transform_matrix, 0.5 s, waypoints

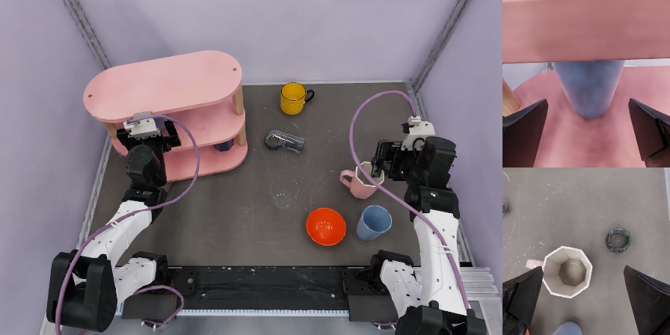R 281 -335 205, 86 2 -51, 1 -100 -2, 88. L 370 314 254, 97 22 6, 22 -98 -2, 88. Camera -165 10 960, 49 4 -87, 1 -100 -4
right matrix: 0.513 0.008 0.858 0.281 -0.017 -1.000 0.019 -0.335 0.858 -0.025 -0.513 0.205; gripper: 0.088
left matrix: -0.051 0.220 0.974 0.370 -0.032 -0.975 0.218 0.314 0.998 -0.020 0.057 0.254; gripper: 0.088

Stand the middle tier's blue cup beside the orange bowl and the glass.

right matrix: 0.514 0.010 0.858 0.281 -0.014 -1.000 0.020 -0.335 0.858 -0.023 -0.514 0.205; gripper: 0.089
left matrix: -0.096 0.210 0.973 0.373 -0.023 -0.978 0.208 0.313 0.995 -0.002 0.098 0.264; gripper: 0.089
